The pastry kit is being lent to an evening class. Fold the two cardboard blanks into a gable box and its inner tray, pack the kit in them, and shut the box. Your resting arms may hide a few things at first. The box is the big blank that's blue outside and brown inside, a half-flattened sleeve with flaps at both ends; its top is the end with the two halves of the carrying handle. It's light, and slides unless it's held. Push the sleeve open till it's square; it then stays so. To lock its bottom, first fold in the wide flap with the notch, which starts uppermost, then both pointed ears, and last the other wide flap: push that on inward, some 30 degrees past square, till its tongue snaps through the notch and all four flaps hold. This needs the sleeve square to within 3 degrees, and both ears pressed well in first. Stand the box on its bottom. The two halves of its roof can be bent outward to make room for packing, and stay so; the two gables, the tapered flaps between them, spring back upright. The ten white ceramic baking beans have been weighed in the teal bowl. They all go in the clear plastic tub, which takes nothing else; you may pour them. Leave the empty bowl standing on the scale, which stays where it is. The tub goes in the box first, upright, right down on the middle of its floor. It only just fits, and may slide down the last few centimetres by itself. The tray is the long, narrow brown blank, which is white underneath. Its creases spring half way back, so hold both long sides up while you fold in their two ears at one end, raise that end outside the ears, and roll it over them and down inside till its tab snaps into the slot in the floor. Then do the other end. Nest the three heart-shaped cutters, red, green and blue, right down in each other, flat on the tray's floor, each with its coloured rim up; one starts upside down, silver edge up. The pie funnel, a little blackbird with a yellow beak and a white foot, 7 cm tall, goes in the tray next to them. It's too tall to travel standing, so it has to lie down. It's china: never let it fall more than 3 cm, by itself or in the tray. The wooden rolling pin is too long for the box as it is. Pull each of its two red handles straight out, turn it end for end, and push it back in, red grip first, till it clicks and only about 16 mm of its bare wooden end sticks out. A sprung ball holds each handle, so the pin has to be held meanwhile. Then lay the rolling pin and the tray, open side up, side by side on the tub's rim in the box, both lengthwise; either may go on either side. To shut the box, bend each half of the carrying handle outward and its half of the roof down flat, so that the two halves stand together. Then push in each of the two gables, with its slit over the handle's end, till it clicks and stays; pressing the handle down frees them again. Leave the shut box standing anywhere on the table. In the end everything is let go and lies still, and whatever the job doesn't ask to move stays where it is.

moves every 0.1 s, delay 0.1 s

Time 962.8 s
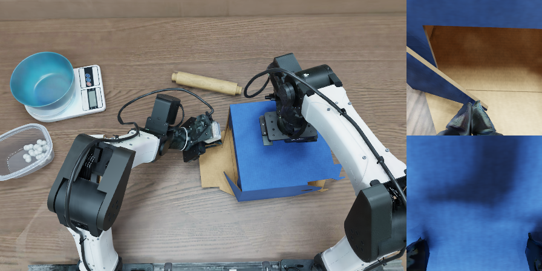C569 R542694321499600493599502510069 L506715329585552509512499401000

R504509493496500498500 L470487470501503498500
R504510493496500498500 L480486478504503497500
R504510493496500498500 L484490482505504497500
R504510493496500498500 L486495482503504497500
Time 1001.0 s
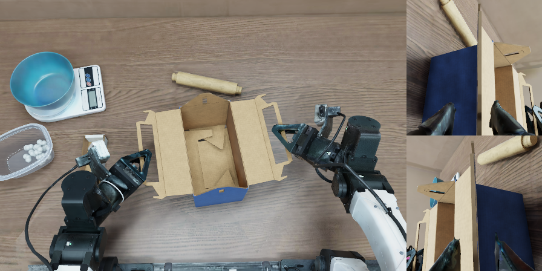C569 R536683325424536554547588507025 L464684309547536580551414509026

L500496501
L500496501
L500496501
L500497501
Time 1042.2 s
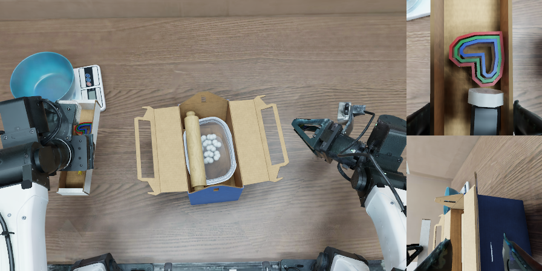C569 R546678326423529557538592505036 L429670309501590544600500498054

L525469506502497499500
L528478505501495499500
L533485504501494499500
L531489504500493498500
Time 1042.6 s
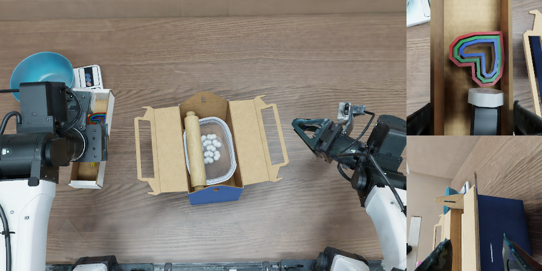C569 R546678326423529557538592505036 L440663311503590544600499496054

L531491504500492498500
L533492505501492498500
L531493504501493498500
L531492504501492498500
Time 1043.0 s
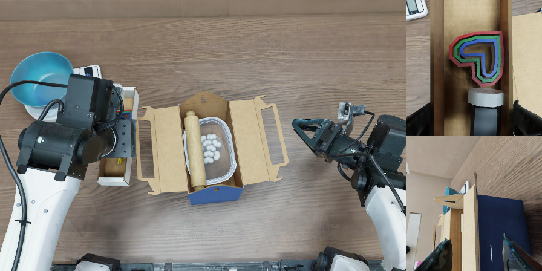C569 R546678326423529557538592505036 L453663312504591542600497497054

L533492505501492498500
L530492505501492498500
L531493505501492498500
L533492505501492498500
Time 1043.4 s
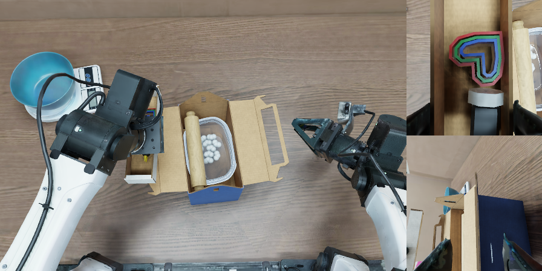C569 R546678326423529557539592505036 L465663313504591540600496500054

L531492505501493498500
L532493505501493498500
L534493506501493498500
L532493505502494498500
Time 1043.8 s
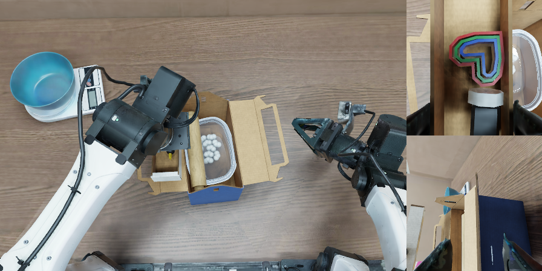C569 R546678326423529557539592505036 L478663315505592539600494502054

L531494505501494498500
L529493505501494498500
L528492505502494498500
L520493504502495499500
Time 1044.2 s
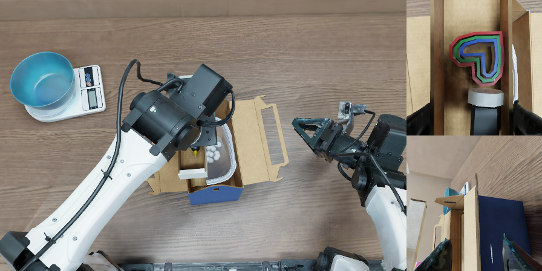C569 R546678326423529557539592505036 L489664316505592538600492505054

L516493503502495499500
L513492504502496499500
L512493503502496499500
L510494503502497499500
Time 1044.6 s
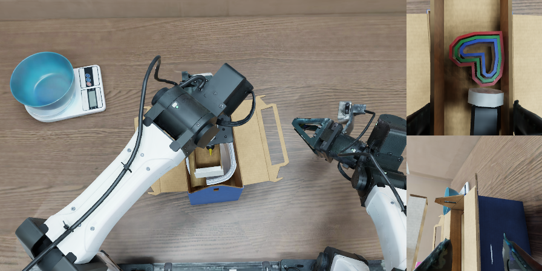C569 R546678326423529557539592505036 L496664317506593538599491508054

L509494502501497500500
L508493502
L509493502502498500500
L508493502502498500500
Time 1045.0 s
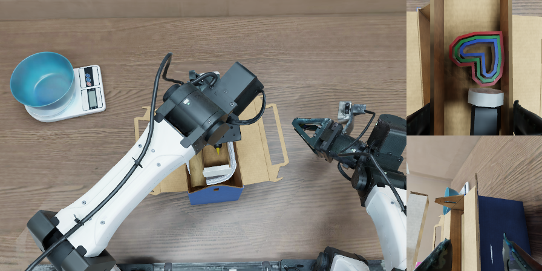C569 R546678326423529557539592505036 L499664317506593537599490510054

L506493502502498500500
L503494502
L500494501
L499494501
